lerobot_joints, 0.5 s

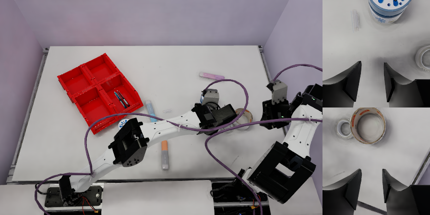R joints -40 73 60 -61 -32 -55, 231 -414 139, 53 25 -81, 35 -93 -6, 33. L joints -70 146 135 -57 -39 -54, 277 -192 58, 70 -7 -71, -11 -99 -1, 39. Camera -180 -4 953, 50 -2 -86, -3 -100 1
{"right_j1.pos": -39.7, "right_j2.pos": 72.9, "right_j3.pos": 59.8, "right_j4.pos": -60.8, "right_j5.pos": -32.3, "right_j6.pos": -54.7, "right_grip.pos": 38, "left_j1.pos": -69.6, "left_j2.pos": 146.1, "left_j3.pos": 134.8, "left_j4.pos": -56.6, "left_j5.pos": -38.9, "left_j6.pos": -54.3, "left_grip.pos": 45}

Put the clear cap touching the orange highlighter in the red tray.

{"right_j1.pos": -40.4, "right_j2.pos": 71.1, "right_j3.pos": 55.8, "right_j4.pos": -58.8, "right_j5.pos": -35.9, "right_j6.pos": -58.2, "right_grip.pos": 37, "left_j1.pos": -65.9, "left_j2.pos": 142.8, "left_j3.pos": 124.1, "left_j4.pos": -44.5, "left_j5.pos": -42.0, "left_j6.pos": -50.5, "left_grip.pos": 46}
